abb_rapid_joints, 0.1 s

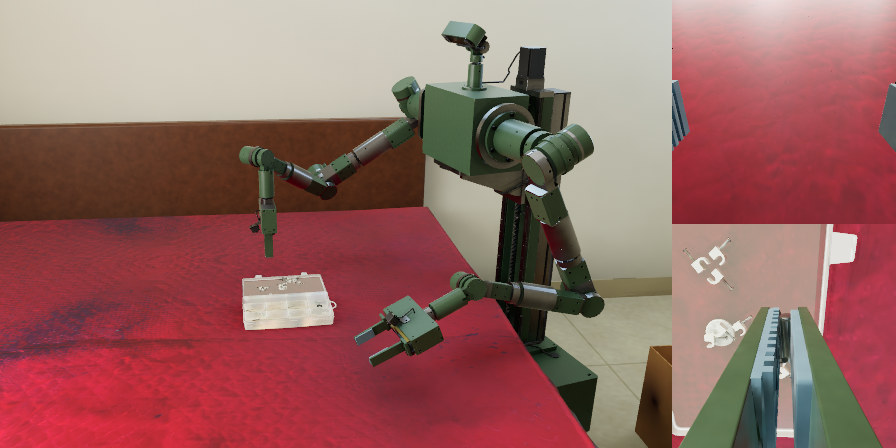R joints 147 -82 -116 -71 35 117 38, 534 -213 100, 2 8 -100, -19 -98 -8, 5. L joints -63 -90 102 -130 20 37 -16, 464 391 91, 93 -1 -38, -1 -100 1, 86. Camera 983 1618 874, -32 -88 -34, -94 34 0
T_ROB_R: MoveAbsJ [147.0,-81.7,-116.4,-71.3,35.1,117.3,38.3], vmax, fine, tool0;
T_ROB_R: g_MoveTo 5.2;
T_ROB_L: MoveAbsJ [-63.2,-89.7,102.4,-129.9,19.9,36.8,-15.6], vmax, fine, tool0;
T_ROB_L: g_MoveTo 86.0;

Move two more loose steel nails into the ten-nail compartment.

T_ROB_R: g_MoveTo 0.0;
T_ROB_L: MoveAbsJ [-63.5,-89.3,102.3,-130.2,19.6,37.2,-15.7], vmax, fine, tool0;
